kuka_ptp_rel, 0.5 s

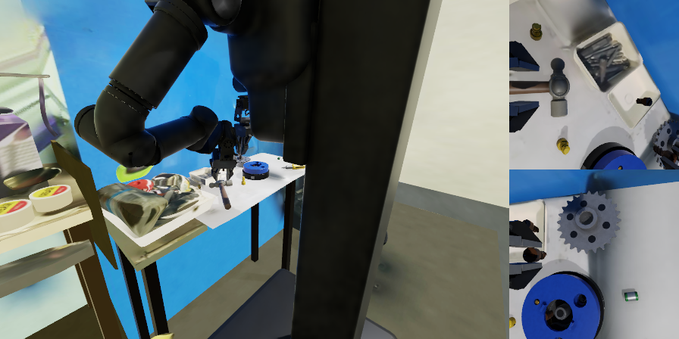R joints 58 -170 -12 -124 90 -11 13, 322 -192 106, 14 6 -99, -99 4 -14, 18. L joints -15 40 -68 -129 74 47 66, 220 15 69, 44 -24 -86, -57 -82 -6, 35. Camera -402 537 393, 62 -70 -35, -75 -66 0

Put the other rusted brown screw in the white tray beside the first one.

R: PTP_REL {A1 9.08, A2 3.62, A3 -11.24, A4 11.93, A5 -27.99, A6 -2.03, A7 10.11}
R: GRIP(0.0)
L: GRIP(35.5)
